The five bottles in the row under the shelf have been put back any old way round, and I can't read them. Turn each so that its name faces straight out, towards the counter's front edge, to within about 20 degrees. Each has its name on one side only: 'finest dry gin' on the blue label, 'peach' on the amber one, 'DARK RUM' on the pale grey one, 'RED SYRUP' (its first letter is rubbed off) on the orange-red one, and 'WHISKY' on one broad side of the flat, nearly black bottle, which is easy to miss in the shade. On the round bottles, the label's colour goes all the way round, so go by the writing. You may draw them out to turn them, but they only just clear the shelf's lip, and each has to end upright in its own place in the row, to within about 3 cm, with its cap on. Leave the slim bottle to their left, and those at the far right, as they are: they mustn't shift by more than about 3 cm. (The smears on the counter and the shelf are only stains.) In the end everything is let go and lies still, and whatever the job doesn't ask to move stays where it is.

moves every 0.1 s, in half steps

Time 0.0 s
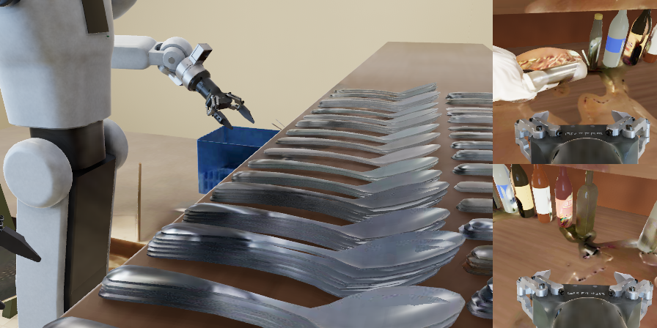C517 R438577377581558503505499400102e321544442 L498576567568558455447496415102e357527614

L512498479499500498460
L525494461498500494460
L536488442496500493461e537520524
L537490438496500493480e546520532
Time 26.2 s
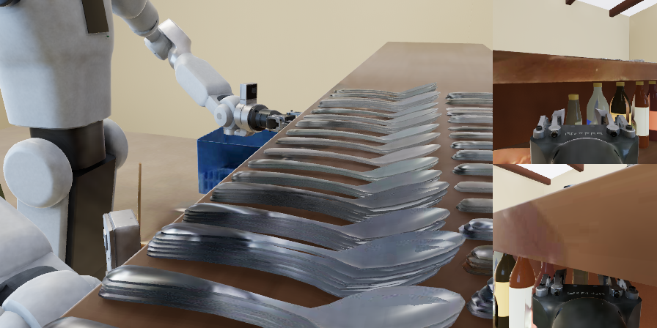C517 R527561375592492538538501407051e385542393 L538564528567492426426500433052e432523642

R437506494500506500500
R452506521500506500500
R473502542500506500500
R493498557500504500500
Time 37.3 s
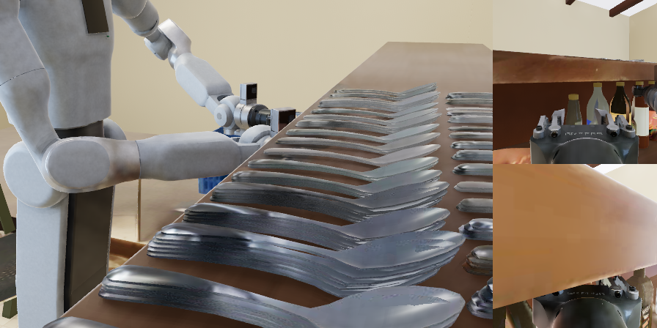C517 R546561421549492413413501450038e424563449 L538564528567492426426500433052e432523642

R506498494500504500460
R504500499498500501465
R503496501500490500465
R503492501500484500465
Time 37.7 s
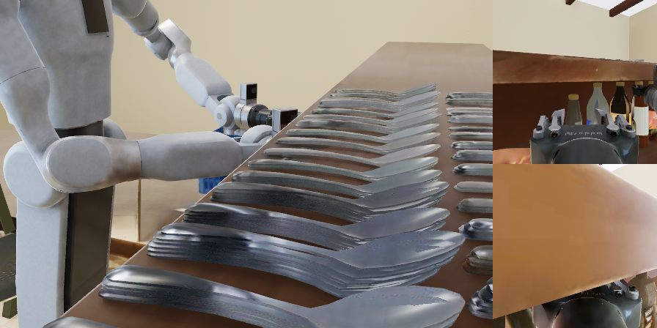C517 R547561421551492414414500449036e425562447 L538564528567492426426500433052e432523642

R501492502500472500490
R501492504499464498490
R498492501499462498490e423512430
R499492503499460498490e427502429
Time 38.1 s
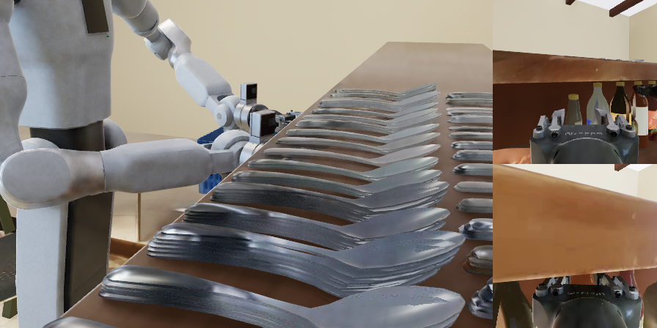C517 R548561422573492432432500427036e411564433 L538564528567492426426500433052e432523642

R498492501501462497490
R497492499501462497490
R498492501499462498490
R498492501499462498490
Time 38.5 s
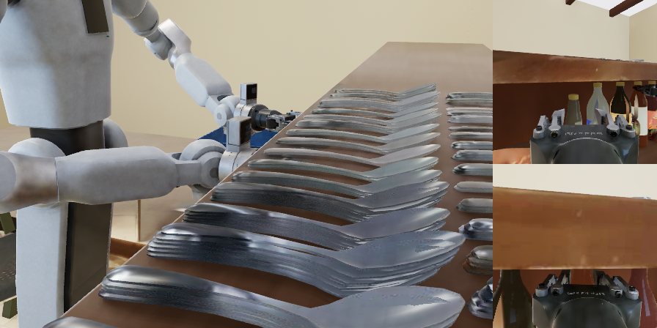C517 R549560423589492456456501410036e399560417 L538564528567492426426500433052e432523642

R500492500500462500490
R499492498500462500490
R497492497499462498490e459466448
R497492497497462499490e463468455
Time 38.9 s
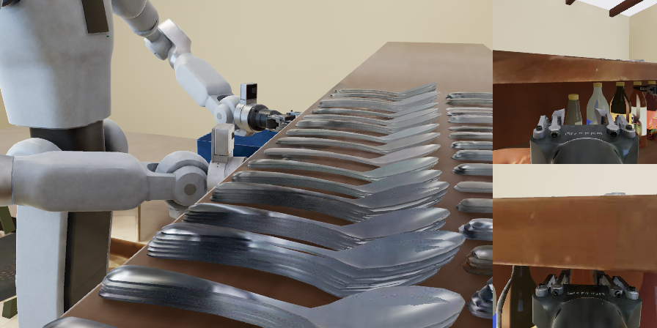C517 R549560425598493481481501402036e391554406 L538564528567492426426500433052e432523642

R498494492499464498490
R499494490499466498490
R501494489497464499490
R503494489497464499490
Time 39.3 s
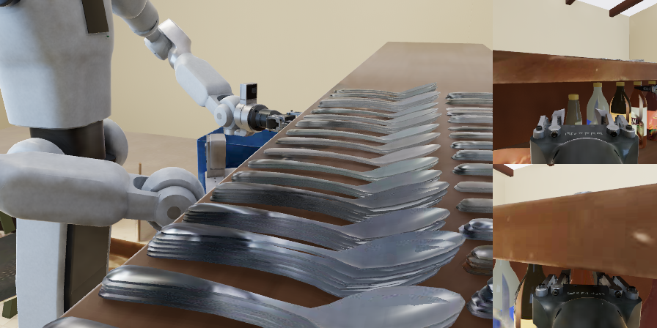C517 R548560427599492510510501401036e387547397 L538564528567492426426500433052e432523642

R499498484497474499490
R497502482498482501490
R500504485500492500517
R502504487500500500517e499504504
